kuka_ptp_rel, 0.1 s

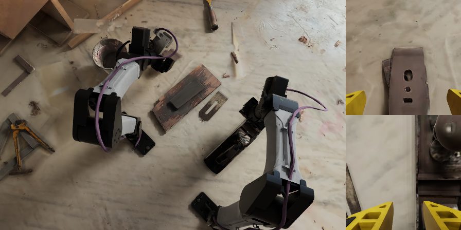R joints 26 113 90 -59 1 29, 363 -55 81, 13 5 -99, -4 -100 -6, 29. L joints 33 75 38 -14 19 22, 306 365 92, 68 6 -73, 7 -100 -1, 81. Camera 36 35 820, 16 16 -97, 71 -71 0

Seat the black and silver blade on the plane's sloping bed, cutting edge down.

R: PTP_REL {A1 -0.02, A2 0.10, A3 0.78, A4 -0.50, A5 -0.13, A6 0.05}
R: GRIP(29.9)
L: GRIP(80.8)
